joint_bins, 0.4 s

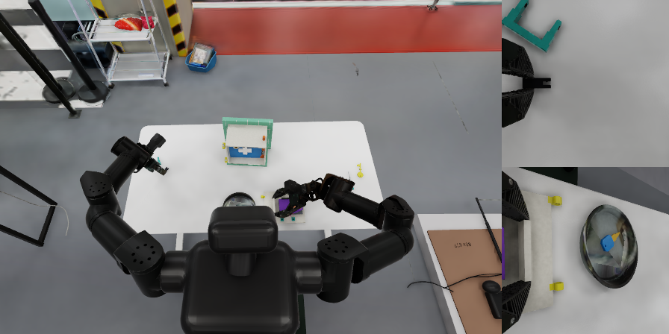R joints -54 -59 89 -97 -32 3 39, 364 -115 13, -3 70 -71, 100 3 0, 70. L joints -75 51 -92 -61 49 45 -36, 544 417 15, 21 -16 -97, -61 -79 0, 13. Camera -122 -30 1256, 49 1 -87, 1 -100 -1

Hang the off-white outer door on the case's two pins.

128 127 128 126 128 128 126 78 128 128 128 128 128 128 128 0
